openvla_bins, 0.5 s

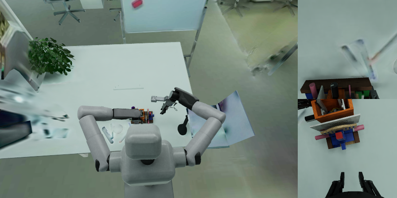R 108 102 1382, -30 50 82, 19 -81 56, 31. L -93 185 1376, -1 27 96, -100 3 -2, 3. Camera 1345, 0 -52 -86

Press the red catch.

128 128 128 128 128 128 116 128 128 128 128 128 128 94
